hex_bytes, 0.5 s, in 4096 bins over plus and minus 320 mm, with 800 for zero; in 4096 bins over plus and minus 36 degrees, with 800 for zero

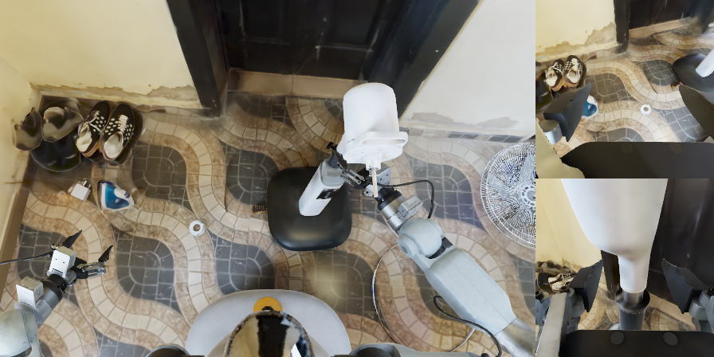R 203 1012 380, -55 8 83, 83 5 55, 62. L -457 1098 151, 30 58 76, 92 2 -38, 92. Camera 1675, 0 96 28, 100 0 0

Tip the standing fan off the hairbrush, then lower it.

8007FF8657FD7EB7F9E3A800800800800800800000
